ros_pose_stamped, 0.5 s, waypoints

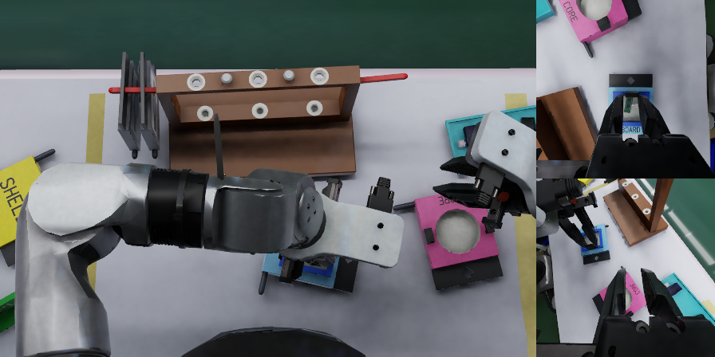R 257 -165 81, 20 71 -68, 92 -38 -13, 19. L 195 -54 38, -8 -31 -95, -98 21 1, 18. Camera 87 5 847, 22 1 -98, 0 -100 -1
right_pose: {position: {x: 0.2570, y: -0.1646, z: 0.0814}, orientation: {x: -0.774, y: -0.488, z: -0.299, w: 0.269}}
right_gripper: {position: 0.0194}
left_pose: {position: {x: 0.1948, y: -0.0539, z: 0.0377}, orientation: {x: 0.620, y: -0.768, z: 0.096, w: 0.127}}
left_gripper: {position: 0.0180}

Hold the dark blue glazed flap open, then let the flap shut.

right_pose: {position: {x: 0.2572, y: -0.1651, z: 0.0813}, orientation: {x: -0.776, y: -0.488, z: -0.298, w: 0.266}}
right_gripper: {position: 0.0740}
left_pose: {position: {x: 0.1964, y: -0.0536, z: 0.0379}, orientation: {x: 0.621, y: -0.767, z: 0.098, w: 0.125}}
left_gripper: {position: 0.0320}
